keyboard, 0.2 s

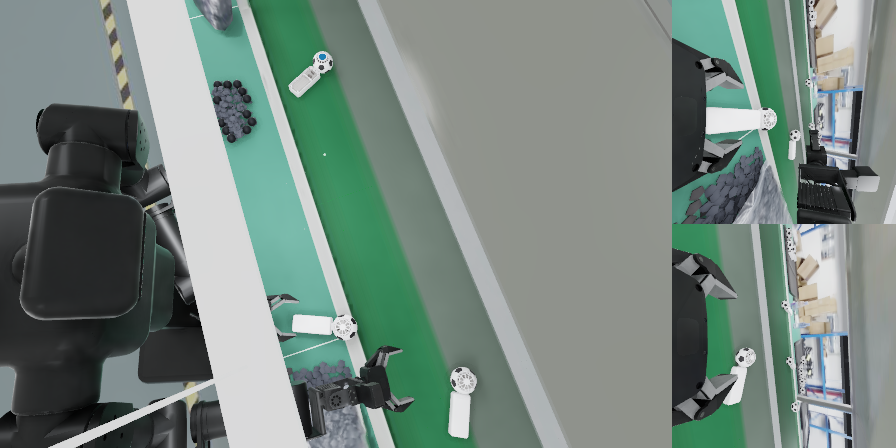R 183 1018 -107, 94 28 21, 21 5 -98, 107. L -109 1077 23, 92 38 -6, -6 0 -100, 79. Camera 1158, 0 97 26, 100 0 0

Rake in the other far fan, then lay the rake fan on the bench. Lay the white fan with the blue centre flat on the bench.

R> a28 f1 e1 j1 x1 L> d8 r15 w50 k1 q3 j2
